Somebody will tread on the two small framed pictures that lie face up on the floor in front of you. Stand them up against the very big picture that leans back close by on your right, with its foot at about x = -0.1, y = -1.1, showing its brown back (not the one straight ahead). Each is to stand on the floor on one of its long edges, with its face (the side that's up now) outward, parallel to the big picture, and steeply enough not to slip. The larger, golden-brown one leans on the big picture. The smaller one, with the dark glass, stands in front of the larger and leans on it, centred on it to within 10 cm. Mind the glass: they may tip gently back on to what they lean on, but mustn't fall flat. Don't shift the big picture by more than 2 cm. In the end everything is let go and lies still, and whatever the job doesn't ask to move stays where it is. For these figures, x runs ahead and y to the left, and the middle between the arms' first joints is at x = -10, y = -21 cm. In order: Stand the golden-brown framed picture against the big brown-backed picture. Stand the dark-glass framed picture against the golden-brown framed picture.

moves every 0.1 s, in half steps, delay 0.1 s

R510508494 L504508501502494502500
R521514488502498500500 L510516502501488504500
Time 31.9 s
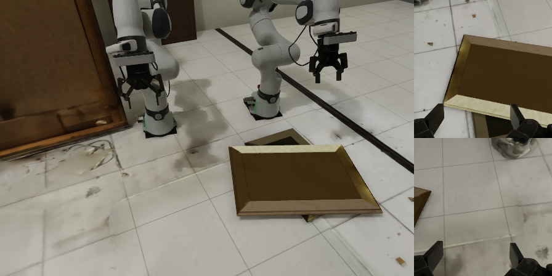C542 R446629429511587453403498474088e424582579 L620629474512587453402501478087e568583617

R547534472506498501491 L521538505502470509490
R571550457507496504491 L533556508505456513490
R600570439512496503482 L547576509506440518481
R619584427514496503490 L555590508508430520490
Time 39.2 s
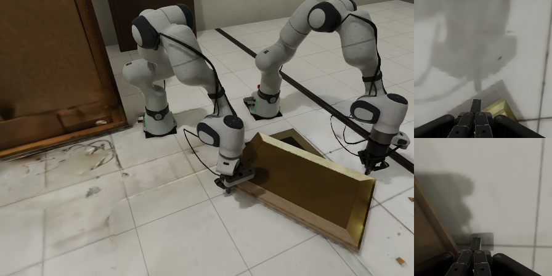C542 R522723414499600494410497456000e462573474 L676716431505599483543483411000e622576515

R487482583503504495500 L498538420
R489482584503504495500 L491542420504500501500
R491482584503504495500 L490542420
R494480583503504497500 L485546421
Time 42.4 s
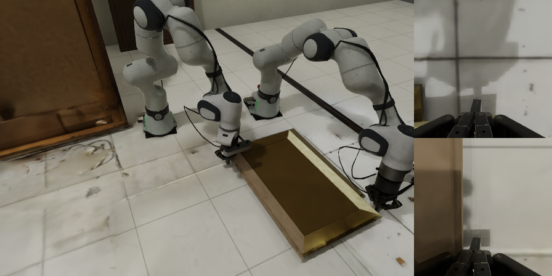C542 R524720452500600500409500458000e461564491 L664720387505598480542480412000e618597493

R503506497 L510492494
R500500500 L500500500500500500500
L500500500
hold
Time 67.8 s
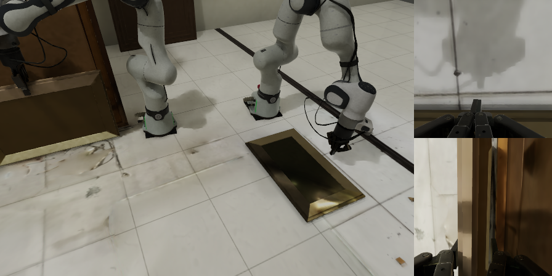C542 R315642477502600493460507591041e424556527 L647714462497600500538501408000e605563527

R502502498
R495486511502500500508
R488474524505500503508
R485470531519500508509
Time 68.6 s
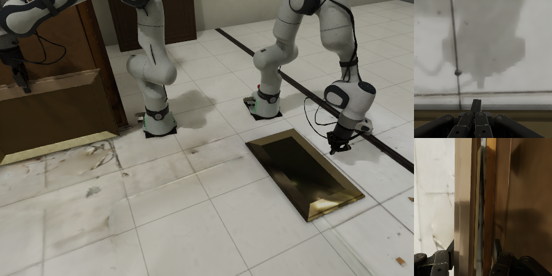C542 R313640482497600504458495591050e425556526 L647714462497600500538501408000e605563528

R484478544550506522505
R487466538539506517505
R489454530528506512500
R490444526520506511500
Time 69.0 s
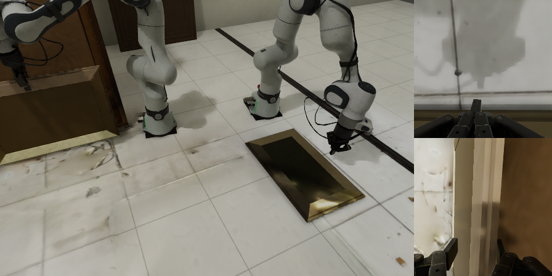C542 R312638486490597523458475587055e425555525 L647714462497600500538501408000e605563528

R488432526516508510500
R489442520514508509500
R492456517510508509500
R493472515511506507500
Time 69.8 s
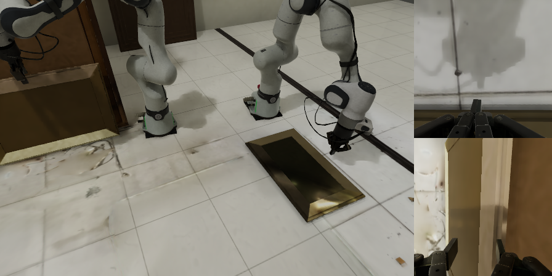C542 R311631488487595529460468586055e426555525 L647714462497600500538501408000e605563528

R496488507503504503500
R497494505
R499498504
hold
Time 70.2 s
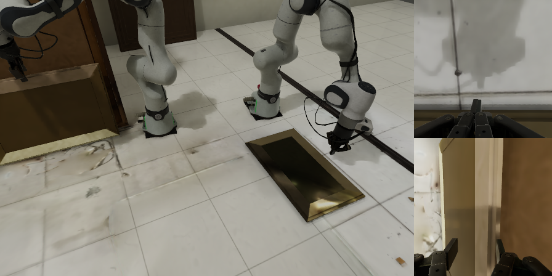C542 R311628489486594531462466586055e426555524 L647714462497600500538501408000e605563528

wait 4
R502496492
R505490487
R517478461500500500509
R526466438500500500509
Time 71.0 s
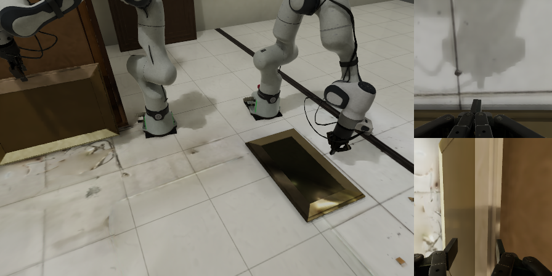C542 R311628488486594532462466586055e426555524 L647714462497600500538501408000e605563528

R549462402500498500523
R565464377498496498515
R593486363495490495523
R614506358492486490510
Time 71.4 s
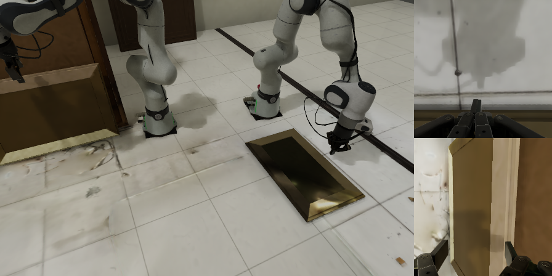C542 R318623476484593533461463585078e427555523 L647714462497600500538501408000e605563528

R634530368491480486508
R652546381489476483500
R664558390488474481500
R671562397488472481500
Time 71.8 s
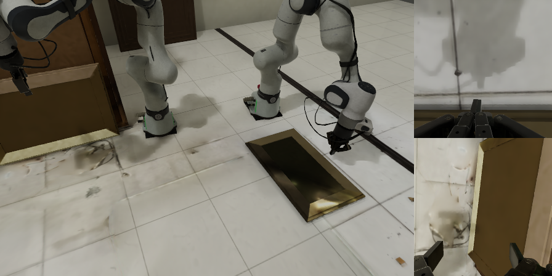C542 R335625456485594531451466580088e428555521 L647714462497600500538501408000e605563528

R674562400486472480500
R673562398486472480500
R671564397486472480500
R669564397486470480500
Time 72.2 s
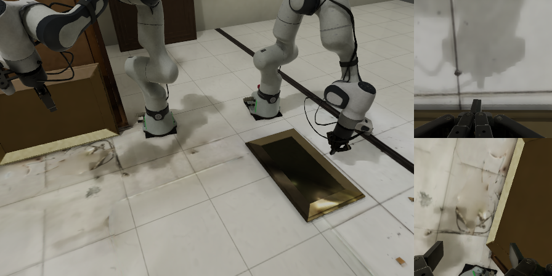C542 R360633441489595528438472573088e431555523 L647714462497600500538501408000e605563528

R670564401486472480500
R672564404486472480500
R674564412486472480500
R676566419488472481500
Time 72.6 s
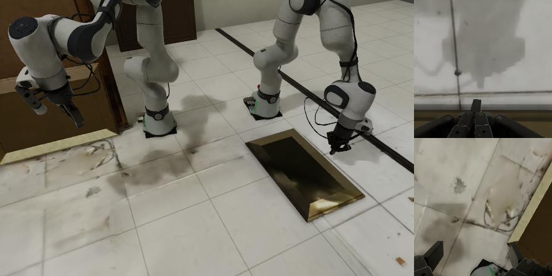C542 R385641427492597523425479563088e432555522 L647714462497600500538501408000e605563528

R680566430488474481500
R682568439490474479500
R685568452490474479500
R685570460490474479500
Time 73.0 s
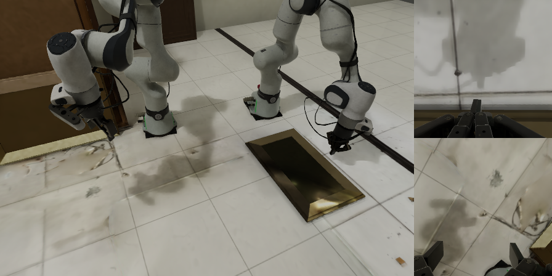C542 R411649417495598518415487551088e434555521 L647714462497600500538501408000e605563528

R689570473490474479500
R690570484490474479500
R690568496492476480500
R690568504492476480500
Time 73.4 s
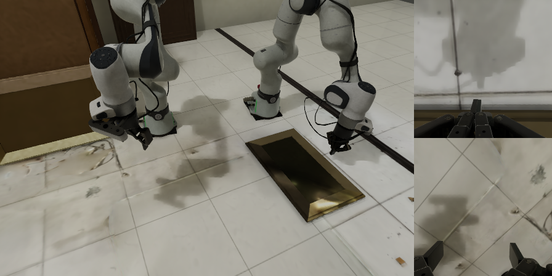C542 R439659414500599515407494537088e435555519 L647714462497600500538501408000e605563528

R688568512492476480500
R689570516493476478500
R688570520495476478500
R686570522495476478500
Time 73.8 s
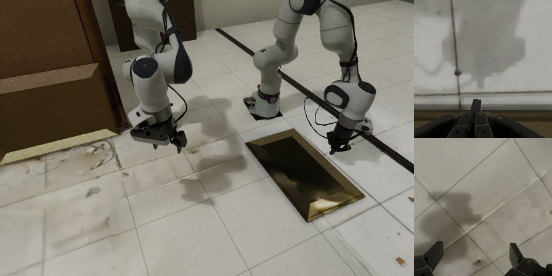C542 R467668417505599513403502523088e438555518 L647714462497600500538501408000e605563528

R686570522494474480500
R686572522494474480500
R686574522495474478500
R686574520495474478500
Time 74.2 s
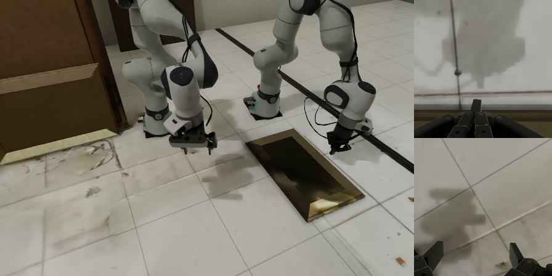C542 R495677422510599511401509509088e442555512 L647714462497600500538501408000e605563528

R685576517497474479500
R686574513497472479500
R690576512497472479500
R693578509497472479500
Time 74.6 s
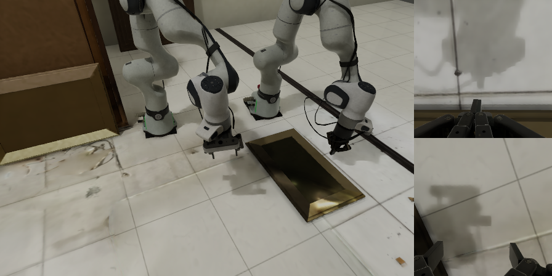C542 R521687428516598510401516494088e449558502 L647714462497600500538501408000e605563528

R692584511499472479500
R691588508499472479500
R687594508498472481500
R685600505496472483500
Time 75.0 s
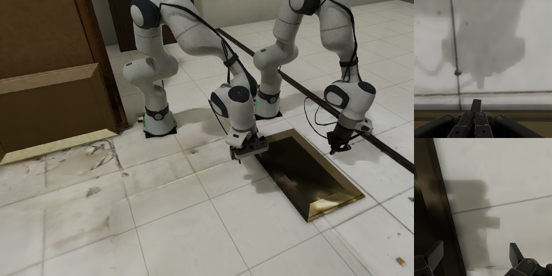C542 R548697434522597511405524480088e460564490 L647714462497600500538501408000e605563528

R668598501495474485500
R654594498495476487500
R617578492496482489500
R587560485496486491500
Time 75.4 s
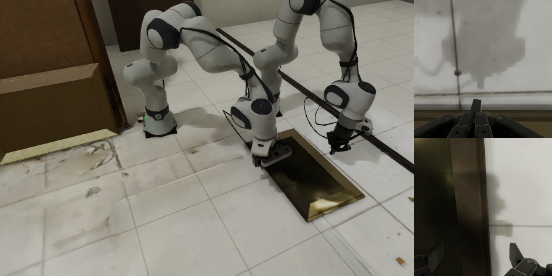C542 R572709438527595513410530469088e473575479 L647714462497600500538501408000e605563528

R551538481495490493500
R526522477495494495500
R511514480495496497500
R504510482495496497500
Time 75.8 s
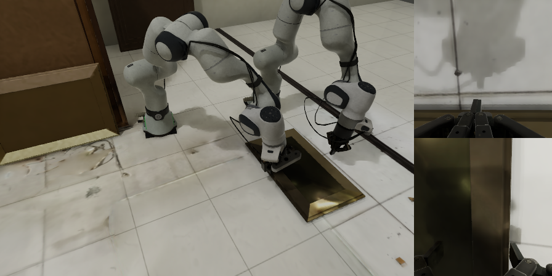C542 R581714438529595514412532465088e478582475 L647714462497600500538501408000e605563528

R502510484494496499500
R501512486494498499500
R501512486
R500512490
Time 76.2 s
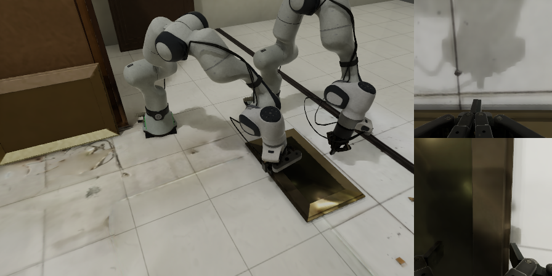C542 R581714437529595513412532464088e478582474 L647714462497600500538501408000e605563528

R499510494
R500504498
hold
hold
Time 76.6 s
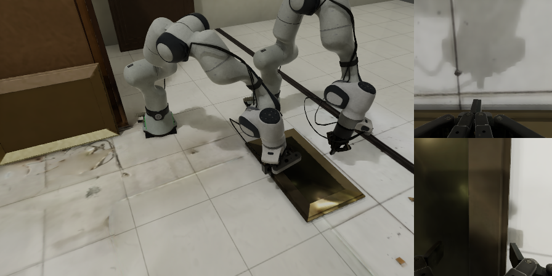C542 R581716436529595512413532463088e479583474 L647714462497600500538501408000e605563528

hold
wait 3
R496508499 L498512500
R495518497 L496524501
R493528496 L494534501
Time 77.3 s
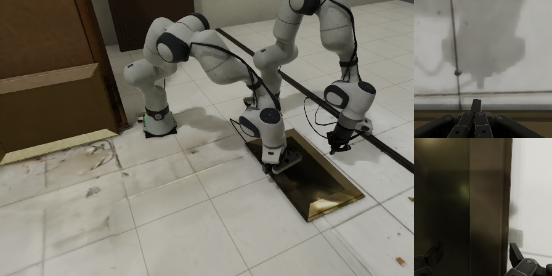C542 R581716436530595512413532463088e479583474 L647715462497600500538501408000e605563527

R493532496 L494540499
R497530497 L495540497
R500524498 L495534495
R502518498 L497528493
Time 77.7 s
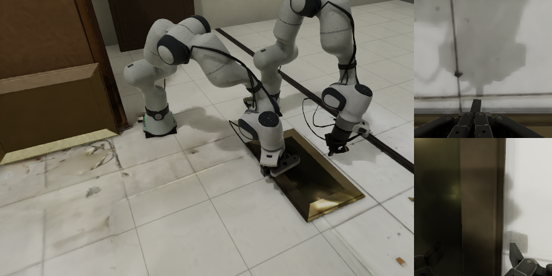C542 R580720435529595512412531464088e480585473 L646718463498600500538501408000e606564526

R504514499 L497522493
R506514499 L498520491
R506514499 L498520491
R508516500 L498520491
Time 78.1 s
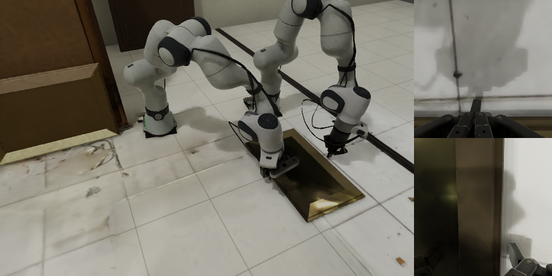C542 R580722435529595512412532464088e480586472 L646721463498600500538501407000e607565524

R508518500 L498522491
R508518500 L498522491
R506514499 L500520492
R504510499 L500516492
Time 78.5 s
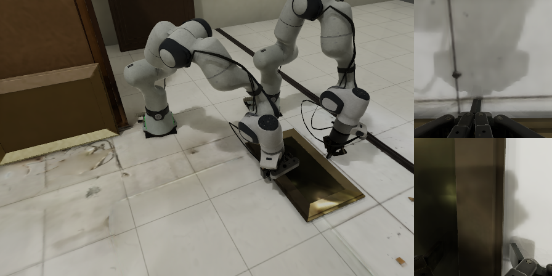C542 R580723436529595512412532464088e481587472 L646722463498600500538501407000e607565523

R502512498 L500512490
R502512498 L500510490
R502512498 L500510490
R502510498 L500510490
R502510498 L500510490
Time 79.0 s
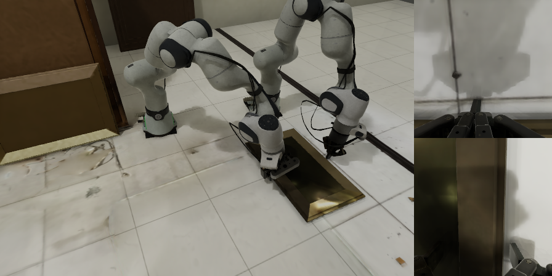C542 R581723436529595512412532464088e481587472 L646723463498600500538501407000e608566522

R500510500 L502508490
R500510500 L502506492
R500510500 L501504496
R500510502
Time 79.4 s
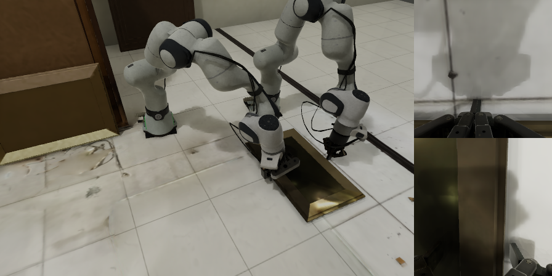C542 R581723435530595512413532464088e481587472 L646723462498600500539501408000e608566521

R500510502 L498504502
R498510502 L498504502
R498510502 L498504502
R498510502 L498504502
R498510502 L498504502
R498510502 L498504502
R498510502 L498504502
R498510502 L498504502
R500508502 L498498502
R500504502 L500494502
R500504502 L494494501
R500504502 L488496497
R500504502 L484496496
R500504502 L480496496
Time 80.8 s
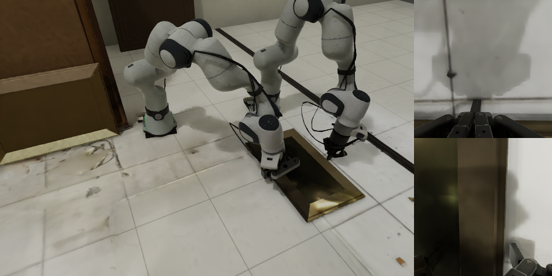C542 R581723435530595512413532464088e481587472 L646723462497600499539500408000e608566521

R502504502 L477498495
R505504503 L477500495
R509504506 L474502496
R511504507 L474504496
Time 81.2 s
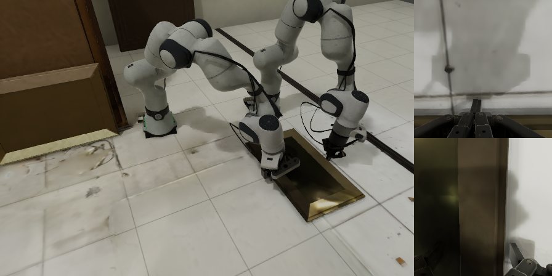C542 R581723435530595512413532463088e481588472 L644723460497600499538500407000e608567521

R510504509 L470506495
R510504509 L466508494
R500500500 L500500500500500500500
R500500500500500500500 L500500500
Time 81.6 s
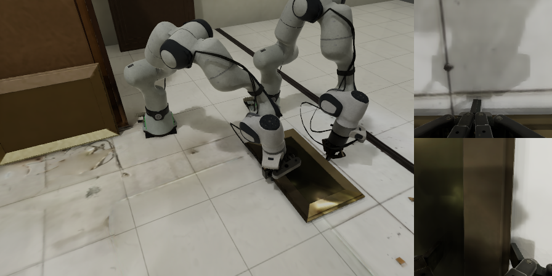C542 R582723435530595512413532463088e482588472 L644723460497600499537500407000e608567521

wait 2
R498504502 L499498504
R497506503502502500500 L496494507500498500500
R499506504 L495496505
R503506505 L491496504
R507506506 L487498503
R508506508 L485502503
R512506509 L482504500
R516506510 L478508499
R516506510 L478508499
R514506509 L478508499
R514506509 L478508499
R514506509 L478508499
R514506509 L478508499
R514506509 L478508499
R514506509 L478508499
R514506509 L478508499
R514506509 L478508499
R514506509 L478508499
R514506509 L478508499
R514506509 L478508499
R514506509 L478508499
R516492510 L479506495
R516478510 L481504492
R518464512 L481504492
R518450512 L481504492
R522430513 L481504492
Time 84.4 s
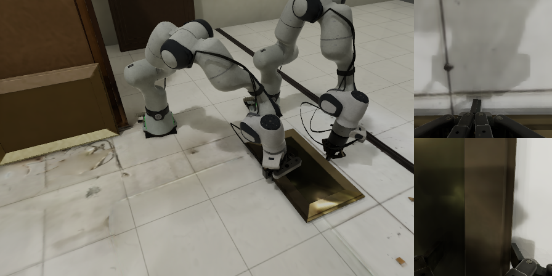C542 R582723435529595512413532462088e482588472 L644723460497600499538500407000e608567521

R524408514 L481504492
R529380517503502497500 L481504492
R534356522503504495500 L481504492
R541342528507504487500 L479504493
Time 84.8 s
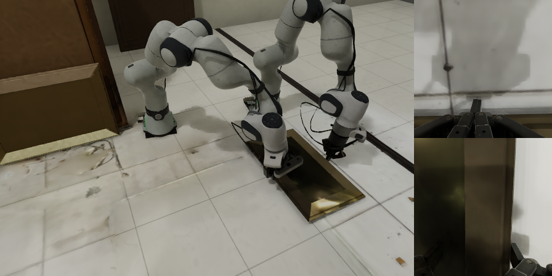C542 R583719434529595512413531462088e481586473 L644723460497600499538500407000e608567521

R538366533509504488500 L479504493
R540368540512506482500 L477504493
R535396543512504484500 L477504493
R540392548516504477500 L477504493
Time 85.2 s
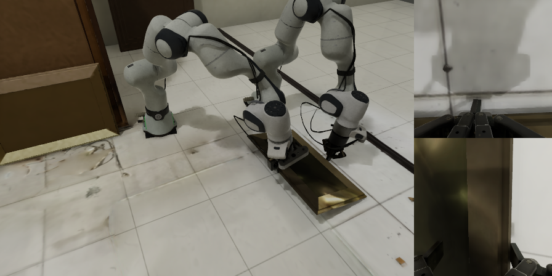C542 R586704433533594512414535463088e477580476 L644723460498600499538500407000e608567521

R545382553517502471500 L477504493
R543392553516500475500 L475504492
R549392556514500473500 L475504492
R552398559514500474500 L475504494
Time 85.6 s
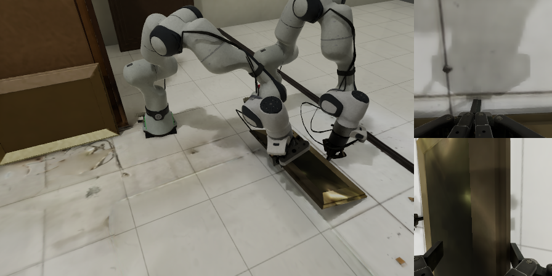C542 R588696433540590515417543465088e473578476 L645723460498600499538500408000e608567521

R552402559514500473500 L475504494
R548414558514500476500 L473504494
R543424555513500478500 L473504494
R538434552512500482500 L473504494
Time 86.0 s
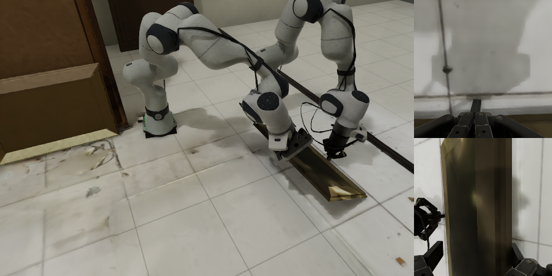C542 R592688436549585519421552467088e471576476 L645723460498600499538500408000e608567521

R533440546510500482500 L473504494
R529442544510500484500 L473504494
R526444539510500484500 L473504494
R522448538509500486500 L473504494
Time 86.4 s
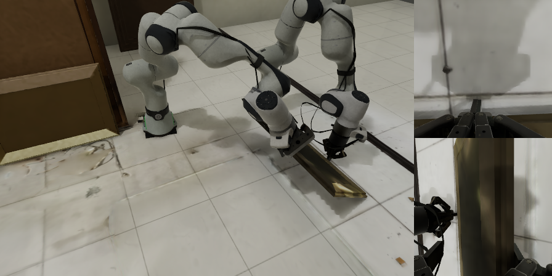C542 R596684438554582521425558468088e470576476 L645723460498600499538500408000e608567521

R523448536509500486500 L473504494
R519454533509500488500 L473504494
R515458532506500491500 L473504494
R514464530506500493500 L473504494
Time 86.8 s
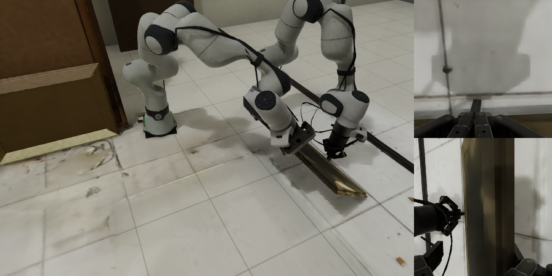C542 R597682439557579522427561469088e469575476 L645723460498600499538500408000e608567521

R512466529506500493500 L473504494
R512466529506500493500 L473504494
R512466529506500493500 L473504494
R508470527505498495500 L473504494
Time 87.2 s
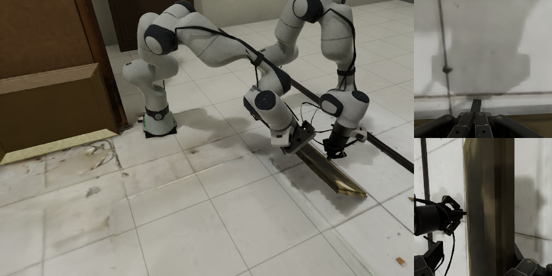C542 R598681440558578523428562470088e469575476 L645723460498600499538500408000e608567521

R502476519 L473504494
R494486509 L473504494
R489492504 L473504494
R487498501 L475504494
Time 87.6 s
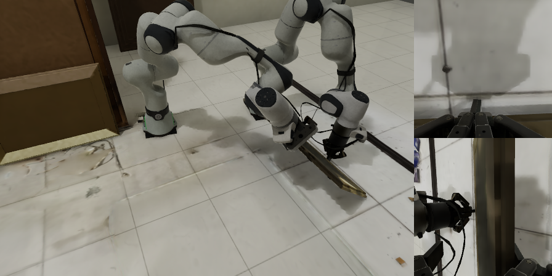C542 R601677443560576524430565471088e468575476 L645723460498600499538500407000e608567520

R485502501 L477504495
R488502499 L478504497
R492502498 L480504498
R497500497 L480504498
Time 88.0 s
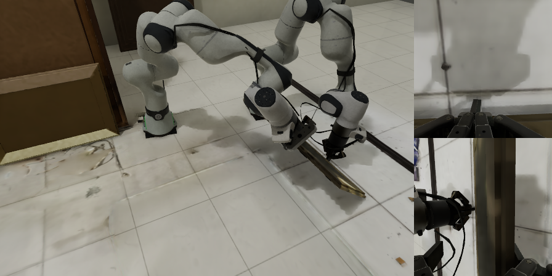C542 R599677443559576525429564471088e468574477 L644723459498600499538500407000e608567520

L482504500
L482504500
L482504500
L482504500
L482504500
L482504500
L482504500
L482504500
L484504500
L484504500
R519486506501500496500 L484504500
R536472514502500492500 L484504500
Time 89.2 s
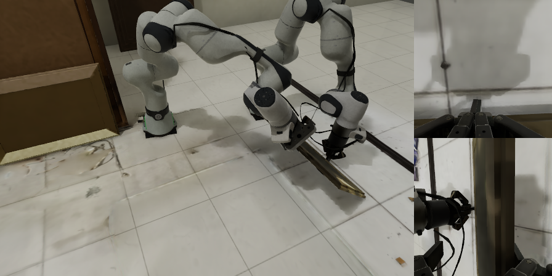C542 R599677443559577525429564471088e468574477 L644723459498600499537500407000e608567520

R549462519501502494500 L484504500
R560458524501502496500 L484504500
R555462521502502500488 L484504500
R542472516501502504488 L484504500
